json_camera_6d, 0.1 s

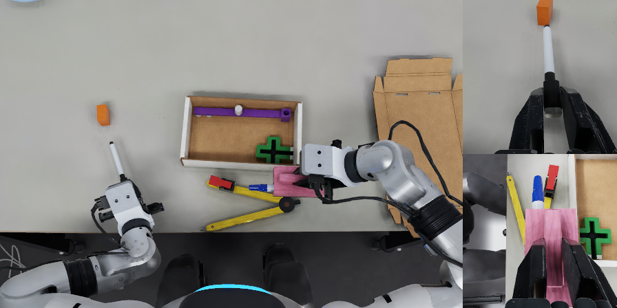R 116 41 822, -67 19 71, 3 -96 29, 14. L -202 60 914, -32 -63 71, 93 -34 12, 13. Camera 938, 0 -28 -96
{"right": {"position": [0.116, 0.041, 0.822], "rotation": [-0.739, -0.215, -0.638, 0.032, -0.958, 0.287], "gripper": 0.014}, "left": {"position": [-0.202, 0.060, 0.914], "rotation": [-0.168, -0.701, -0.693, 0.932, -0.341, 0.119], "gripper": 0.013}}

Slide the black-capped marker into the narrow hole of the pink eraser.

{"right": {"position": [0.119, 0.044, 0.822], "rotation": [-0.740, -0.138, -0.659, -0.075, -0.956, 0.284], "gripper": 0.000}, "left": {"position": [-0.196, 0.051, 0.882], "rotation": [-0.157, -0.700, -0.697, 0.947, -0.308, 0.096], "gripper": 0.000}}
